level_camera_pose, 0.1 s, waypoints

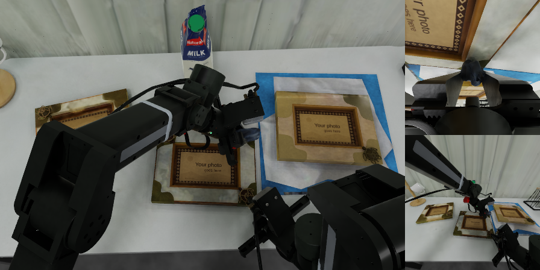R 90 676 173, -52 47 71, -81 1 -59, 0. L 78 663 322, 62 78 11, -19 2 98, 28. Camera 702, -2 90 44, 100 2 0
R522669293448547571419501441000 L519666330562578511481502598028

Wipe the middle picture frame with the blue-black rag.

R522666293449548571419501441000 L521662330562578510482502598000
